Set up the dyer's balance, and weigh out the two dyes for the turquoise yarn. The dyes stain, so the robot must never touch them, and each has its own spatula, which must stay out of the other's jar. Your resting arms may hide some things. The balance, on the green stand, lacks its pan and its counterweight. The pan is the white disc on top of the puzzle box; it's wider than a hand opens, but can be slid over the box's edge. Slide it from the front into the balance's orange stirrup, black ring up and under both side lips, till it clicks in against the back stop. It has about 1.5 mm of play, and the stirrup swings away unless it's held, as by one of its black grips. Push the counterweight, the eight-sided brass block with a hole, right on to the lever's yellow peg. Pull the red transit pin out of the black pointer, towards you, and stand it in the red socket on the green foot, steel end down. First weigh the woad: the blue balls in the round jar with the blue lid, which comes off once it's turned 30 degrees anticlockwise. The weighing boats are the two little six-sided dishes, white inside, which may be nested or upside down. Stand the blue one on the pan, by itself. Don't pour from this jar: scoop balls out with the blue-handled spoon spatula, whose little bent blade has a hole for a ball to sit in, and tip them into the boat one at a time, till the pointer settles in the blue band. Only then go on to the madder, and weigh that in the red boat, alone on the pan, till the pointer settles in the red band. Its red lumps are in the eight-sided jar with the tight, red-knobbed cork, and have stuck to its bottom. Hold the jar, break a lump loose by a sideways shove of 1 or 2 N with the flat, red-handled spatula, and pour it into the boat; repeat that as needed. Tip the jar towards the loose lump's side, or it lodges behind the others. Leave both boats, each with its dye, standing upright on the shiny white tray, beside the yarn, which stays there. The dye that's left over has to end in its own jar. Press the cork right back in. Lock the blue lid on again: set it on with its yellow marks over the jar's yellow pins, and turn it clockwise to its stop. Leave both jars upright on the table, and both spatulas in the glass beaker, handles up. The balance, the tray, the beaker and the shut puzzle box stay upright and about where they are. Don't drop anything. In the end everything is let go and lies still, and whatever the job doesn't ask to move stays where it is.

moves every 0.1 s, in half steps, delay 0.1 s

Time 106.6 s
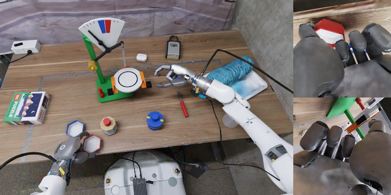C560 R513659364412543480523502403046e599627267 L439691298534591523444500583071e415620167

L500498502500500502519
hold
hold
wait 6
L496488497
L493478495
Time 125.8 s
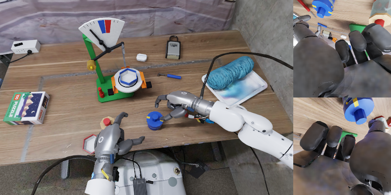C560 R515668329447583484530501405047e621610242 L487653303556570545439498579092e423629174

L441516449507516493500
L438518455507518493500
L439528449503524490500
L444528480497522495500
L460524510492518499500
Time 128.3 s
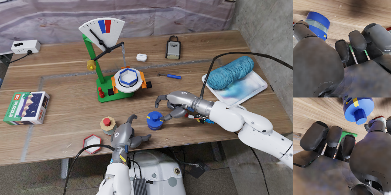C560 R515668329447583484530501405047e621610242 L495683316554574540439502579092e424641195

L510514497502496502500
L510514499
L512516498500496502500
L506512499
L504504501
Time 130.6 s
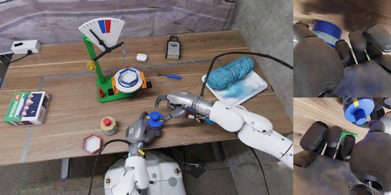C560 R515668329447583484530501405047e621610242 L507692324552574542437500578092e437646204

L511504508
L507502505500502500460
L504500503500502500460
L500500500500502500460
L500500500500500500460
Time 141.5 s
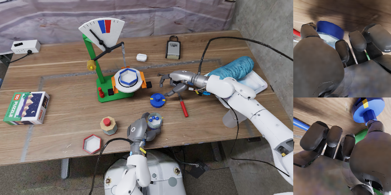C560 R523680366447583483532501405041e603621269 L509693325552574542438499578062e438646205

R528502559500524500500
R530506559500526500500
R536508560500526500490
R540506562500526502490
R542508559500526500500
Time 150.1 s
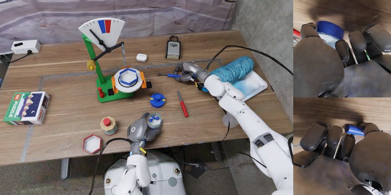C560 R540695398444583510484501401013e592626275 L509693325552574542438499578062e438646205

R503466494 L500500500500500500517
R505444497 L500500500500500500512
R512430486506492499490 L500500500500500500521
R522432473508486499490 L500498500500500500516
R524452475504488499490 L500498500500500500508
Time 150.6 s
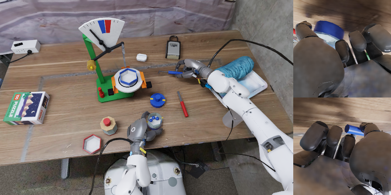C560 R541685395445583509488502401013e598624272 L509693325552574542438499578084e438646205

R527456469505486497490 L500488500500500500505
R528452460508480497490 L498478498
R537446457510478497490 L500470500
R526466471506486499490 L500480500
R529456464507482497490 L499466494
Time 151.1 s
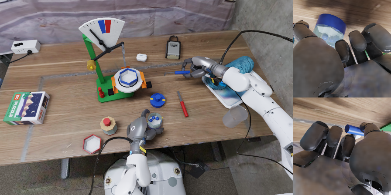C560 R548673387446584505503508400013e607618267 L509689325553574542438500578091e437646205

R537438443511472495490 L494448487500504502500
R540432447515472494490 L489448462500510500500
R528446460515478494490 L482466441500514500500
R518460462511480494490 L478480430500516500500
R510458461515480492490 L469478437498522500500
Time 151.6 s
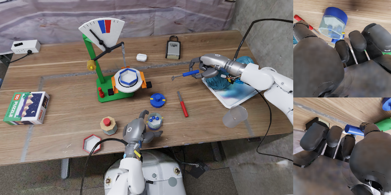C560 R554660375448586502524517404013e615610264 L506679317555574538444499583091e428643202

R503452462520478491490 L458472443498526500500
R500466470515484492490 L460474466502518502500
R490470472518484490490 L455474491502518502500
R479468467524480487490 L449472507500526502500
R469464465528478486490 L441472546503518505500
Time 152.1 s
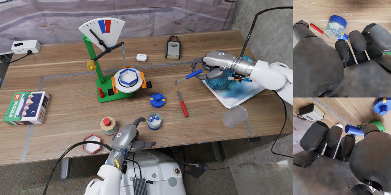C560 R553651368455589508541529413013e619604261 L499674307563574524462502592091e409634197

R468468469526480488490 L451478572503508505500
R477480478518484490490e501506490 L471488561
R475478476520484489490e500510488 L477492549
R467468475528482488490 L486496540
R458460468532478488490 L490498527e493498521
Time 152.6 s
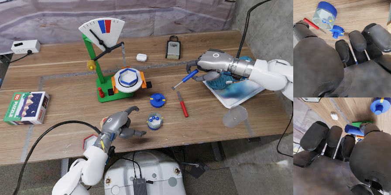C560 R546645361463591520557539428013e621603258 L492670318563575521468500595091e401630204

R460464466530478486490 L494498513e492496513
R462466466531478484490 L495500503
R460464466531476484490e497512490
R460464466530476486490e495518493
R460462470532478486490
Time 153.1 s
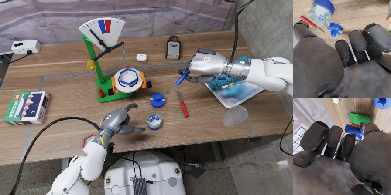C560 R537637353469588537575547453013e622602255 L491670321563575521468500595091e401630207

R462460470532480486490
R460464466530478486490
R462472466530478486490
R464478467531480484490
R467488465533482484490
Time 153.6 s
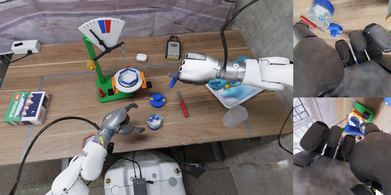C560 R527629346471579554587545480013e622604254 L491670321563575521468500595091e401630207

R467498463533482484490
R469512461533484484490
R471520462533484482490
R474534458533486482490
R476542458533488482490
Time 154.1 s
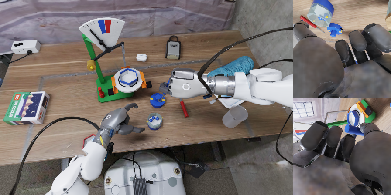C560 R520631338473565572594534505013e621608248 L491670321563575521468500595091e401630207

R479552452533488484490
R479556450533488484490
R481562451531490484490
R479558450526490486490
R484546459518492490490
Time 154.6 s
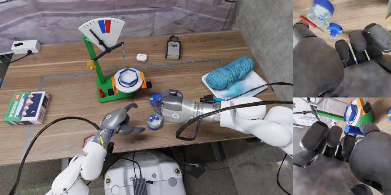C560 R516643330475544586597515521013e621613234 L491670321563575521468500595091e401630207

R487538466513494492490
R492534475511496492490
R490532474509494493490
R493526479509496495490
R495522481507496495490
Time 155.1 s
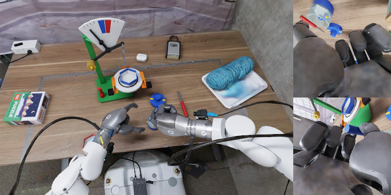C560 R513651324473535590596505526013e621612228 L491670321563575521468500595091e401630207

R496518485505498497490
R496514487505498497490
R496514487505498497490
R494516487505496497490
R495514489504498499490
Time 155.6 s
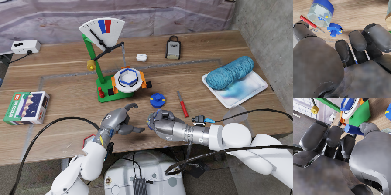C560 R512654321473530591596501528013e621611225 L491670321563575521468500595091e401630207

R499510492
R501506496
R502502498
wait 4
R500506500
R500510498
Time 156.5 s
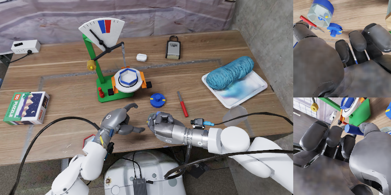C560 R512655320472529592596500529013e622611225 L491670321563575521468500595091e401630207

R503522496
R503528496
R505536495496500501490
R503536494
R503526496
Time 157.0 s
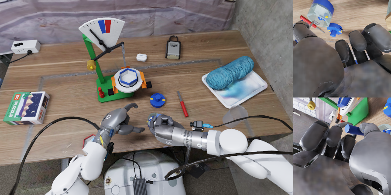C560 R512660320472529591596501529013e621611224 L491670321563575521468500595091e401630207

R501522496498500502490
R500518498
R502522498
R502514498
R502514498
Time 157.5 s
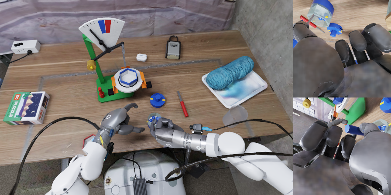C560 R513665319472530591596502529013e621612223 L491670321563575521468500595091e401630207

R500514500500500502490
R500516498
R500512500
R500510500
R500506502
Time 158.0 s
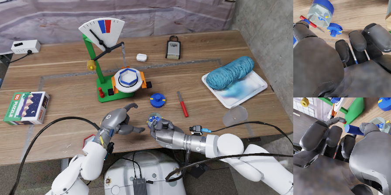C560 R513668319472530591596503529013e620613223 L491670321563575521468500595091e401630207

hold
hold
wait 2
R498502500
R498502502500498502490
R497504504
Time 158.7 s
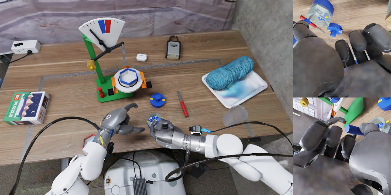C560 R513669319471530591596503529013e620614223 L491670321563575521468500595091e401630207

R499504508504500503490
R499504508
R497504508504500503490
R499504508506500501490
R499504508
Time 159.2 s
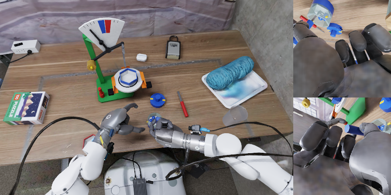C560 R512669321470527592595504530013e619615223 L491670321563575521468500595091e401630207

R499504508504500501490
R499504510506500503490
R499504504508500503490
R500504500510502503490
R501506492512502504490
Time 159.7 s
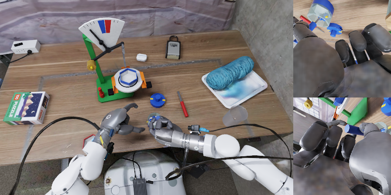C560 R512669322470521593595504530013e618617223 L491670321563575521468500595091e401630207

R502508486512500504490
R504508484514500504490e505492495
R506508485514500504490e506490501
R505512482514500504490
R504512484514500504490
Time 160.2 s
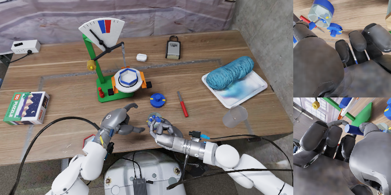C560 R512670320470507595595504530013e618616221 L491670321563575521468500595091e401630207

R504508486510500503490e505494505
R504502488506500501490e512486514
R501488490500498500490
R499478494496500499490
R499466496494500497490
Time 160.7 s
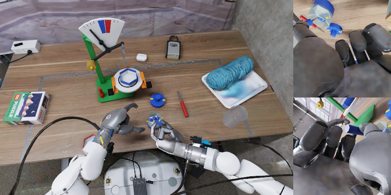C560 R513670318470502595595504530013e619614222 L491670321563575521468500595091e401630207

R498460498492500497490e530450529
R500456500492500497490e530446533
R498456498492498497490
R499466496494498499490
R498476498
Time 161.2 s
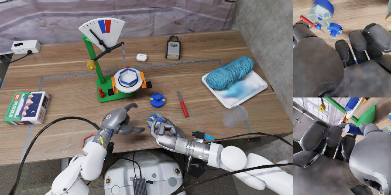C560 R513661318470509595595504530013e624605226 L491670321563575521468500595091e401630207

R500490498
R498496498e499502492
Re497504492
hold
hold
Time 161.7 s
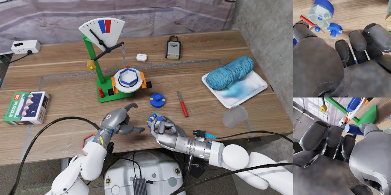C560 R513659317470510595595504530013e625603226 L491670321563575521468500595091e401630207

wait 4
R495488507
R488474516
R473442534500502500490
R461418549500504500490
R448404563502504502490e484532554
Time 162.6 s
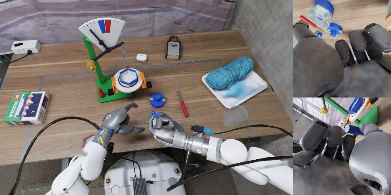C560 R510653321471512595596504529013e625604230 L491670321563575521468500595091e401630207

R443406571502504502490e474548569
R446426567
R449438559501502504490
R452452556
R466464538
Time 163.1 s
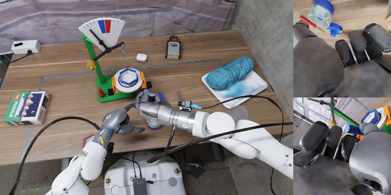C560 R498637336474513596597506525013e619614244 L491670321563575521468500595091e401630207

R468468540502502502490
R463470547498504502490
R461464547
R466476542502502502490
R470496538
